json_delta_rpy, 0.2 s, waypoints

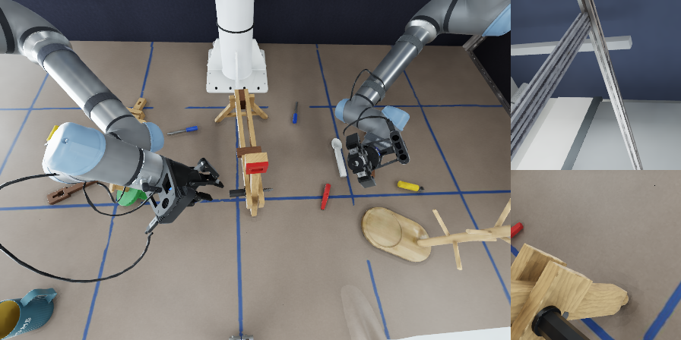R 620 -67 166, -4 58 -81, 54 -67 -51, 45. L 620 250 308, 41 -59 69, -91 -27 31, 29. Camera 807 5 703, -41 7 -91, 6 100 5

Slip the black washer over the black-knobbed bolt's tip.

{"right": {"position": {"x": 0.0, "y": -0.1, "z": -0.1}}, "left": {"position": {"x": 1.0, "y": -70.7, "z": -52.6}, "rotation": {"roll": 20.2, "pitch": -11.7, "yaw": -1.2}, "grip": 0.00}}
